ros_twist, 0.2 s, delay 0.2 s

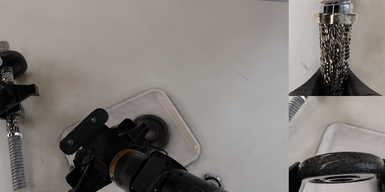R 267 91 101, 39 53 -76, 81 -59 0, 94. L 360 305 25, 11 -7 -99, 36 -93 11, 23. Camera 92 -18 647, 48 5 -88, 11 -99 0

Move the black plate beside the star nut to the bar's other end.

right_twist: {linear: {x: 0.000, y: 0.000, z: 0.000}, angular: {x: 0.00, y: 0.00, z: 0.00}}
right_gripper: {position: 0.070}
left_twist: {linear: {x: -0.017, y: 0.002, z: -0.019}, angular: {x: 0.03, y: 0.06, z: -0.05}}
left_gripper: {position: 0.042}
